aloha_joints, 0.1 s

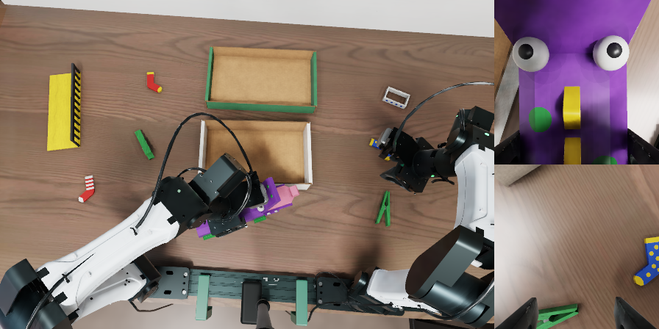R joints -22 91 68 -65 -25 -84, 283 -295 135, 19 37 -91, 88 -48 -1, 48. L joints -45 69 46 -47 10 22, 165 51 126, 13 -36 -93, -92 -39 2, 62. Camera 10 23 925, 31 1 -95, 6 -100 1
[-0.786, 1.205, 0.794, -0.815, 0.169, 0.377, 0.68, -0.391, 1.583, 1.182, -1.143, -0.433, -1.473, 0.53]

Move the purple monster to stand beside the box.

[-0.587, 1.091, 0.744, -0.896, 0.326, 0.745, 0.23, -0.391, 1.583, 1.182, -1.143, -0.433, -1.473, 0.52]
